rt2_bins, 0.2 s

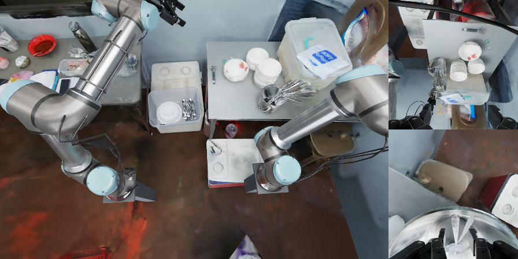R 325 -975 113, 12 6 -99, -42 91 0, 40. L 576 12 524, 0 -76 -64, 100 0 -1, 87. Camera -142 7 1076, 38 -1 -92, -6 -100 -1

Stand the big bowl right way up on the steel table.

0 128 128 150 125 136 128 139 128 128 128 128 128 128 0
